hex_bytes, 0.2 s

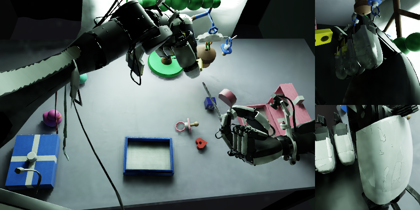R 238 538 350, -69 -20 70, 73 -26 64, 9, tips 16 89 75, 15 53 79, 21 74 13, 40 72 5, 56 71 -7. L 138 472 436, 80 54 -24, 13 25 96, 43, tips 25 -104 80, 27 -35 82, 20 -73 15, 36 -72 4, 53 -71 -8. Camera 702, 9 83 55, 99 -11 0

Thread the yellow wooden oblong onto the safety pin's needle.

800800800800800800FFF80080080080080080080080080080080080080080080082C7E587383B799737FFF800800800800800800800800800800800800800800800
